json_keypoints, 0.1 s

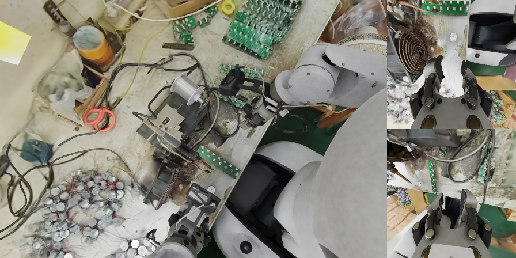R 230 -56 100, 20 36 -91, 13 -93 -34, 40. L 179 217 95, 6 -45 -89, -99 -14 0, 39. Camera 232 165 812, 13 -16 -98, -78 -63 0
{"right": {"points": [205.8, -99.0, 209.6, 225.8, -27.4, 110.6, 233.5, -83.6, 89.9]}, "left": {"points": [172.1, 270.9, 201.7, 150.0, 212.5, 95.0, 208.8, 220.8, 94.8]}}

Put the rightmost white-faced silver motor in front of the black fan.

{"done": true}
